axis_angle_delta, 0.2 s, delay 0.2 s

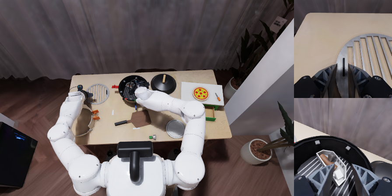R 628 14 151, 77 21 -61, 39 -91 17, 33. L 638 418 26, 64 5 -77, 7 -100 0, 20. Camera -100 -43 1224, 50 -1 -87, -3 -100 -1

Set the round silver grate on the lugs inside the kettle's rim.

right position: -7.0 -9.6 0.0; rotation: 0.34 0.35 -0.87 8.1; gripper: 3.2
left position: 0.6 0.1 -0.8; rotation: 0.78 -0.17 0.61 0.1; gripper: 0.0
